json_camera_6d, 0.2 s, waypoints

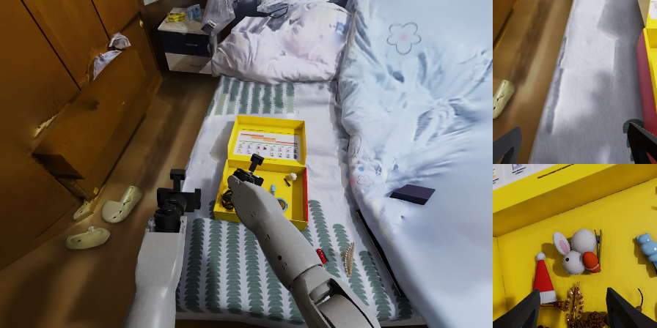R 12 68 944, 14 4 99, 89 43 -14, 55. L -218 94 836, -7 -26 96, 99 6 8, 89. Base. Camera 876, -1 -60 -80
{"right": {"position": [0.012, 0.068, 0.944], "rotation": [0.432, -0.902, -0.027, 0.891, 0.431, -0.141], "gripper": 0.055}, "left": {"position": [-0.218, 0.094, 0.836], "rotation": [0.077, -0.963, -0.260, 0.995, 0.056, 0.085], "gripper": 0.089}, "base": [0.000, 0.000, 0.000]}

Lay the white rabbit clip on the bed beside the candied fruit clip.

{"right": {"position": [0.015, 0.069, 0.945], "rotation": [0.433, -0.901, -0.027, 0.890, 0.432, -0.145], "gripper": 0.056}, "left": {"position": [-0.218, 0.094, 0.836], "rotation": [0.076, -0.963, -0.259, 0.995, 0.056, 0.085], "gripper": 0.089}, "base": [0.000, 0.000, 0.000]}
